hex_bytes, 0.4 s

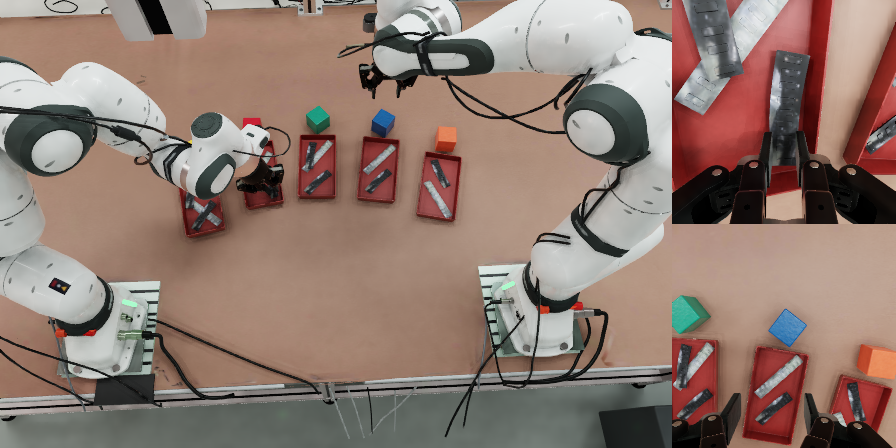R 119 989 781, 0 100 0, 100 0 4, 57. L -180 1192 623, 27 96 7, 93 -28 23, 21. Camera 1214, 0 92 40, 100 0 0

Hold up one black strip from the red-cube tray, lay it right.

80080080080080080057A7F980A805800800800FF7
